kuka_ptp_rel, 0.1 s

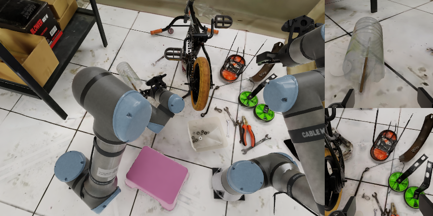R joints -72 -53 -112 -78 81 16, 370 -394 422, 47 -1 -88, -1 -100 1, 87. L joints -125 -119 -126 -2 142 -62, 474 91 69, 65 50 -57, 61 -79 0, 88. Camera -137 -13 978, 47 1 -88, 6 -100 2

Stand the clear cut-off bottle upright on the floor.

L: PTP_REL {A1 0.37, A2 -0.57, A3 0.04, A4 1.10, A5 -0.14, A6 0.69}
L: GRIP(47.2)
